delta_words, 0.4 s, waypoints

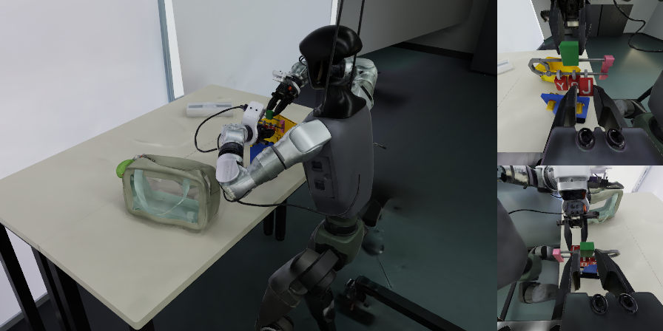R 72 545 1213, -56 50 -66, -76 1 65, 20. L 64 586 1173, 62 30 72, 76 1 -65, 20. Camera 760, 0 52 86, 100 0 0

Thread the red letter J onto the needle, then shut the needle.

R left 2 up 2 away 2 cw 1 close 12 L right 2 up 1 tipaway 0 open 10
